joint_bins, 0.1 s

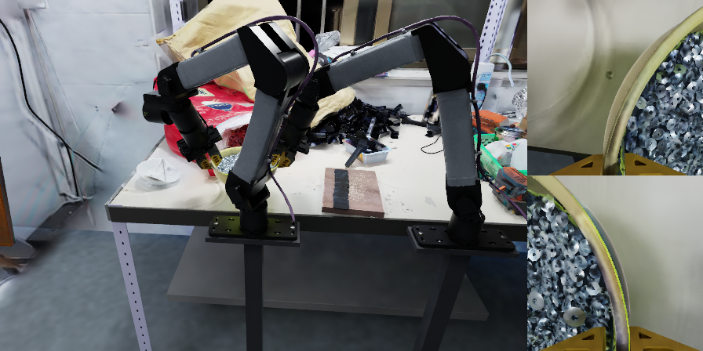R joints 70 108 82 -39 6 69, 168 186 109, 24 36 -90, 5 -93 -36, 6. L joints 64 72 48 -70 26 40, 139 350 113, 37 -25 -90, 35 -86 38, 6. Camera -678 155 521, 88 7 -47, 8 -100 0

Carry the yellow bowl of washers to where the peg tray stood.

123 118 116 132 126 123 0 116 115 121 129 128 114 0
